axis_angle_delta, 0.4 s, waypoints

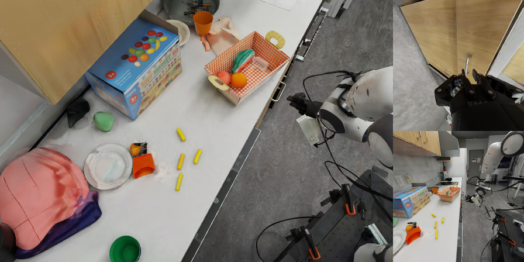R 574 -261 -75, 81 -13 -58, 59 21 78, 29. Camera 348 439 906, 34 -29 -89, -65 -76 0

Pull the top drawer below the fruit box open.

position: 5.0 -1.0 -3.6; rotation: -0.39 -0.77 -0.50 1.6; gripper: 3.0
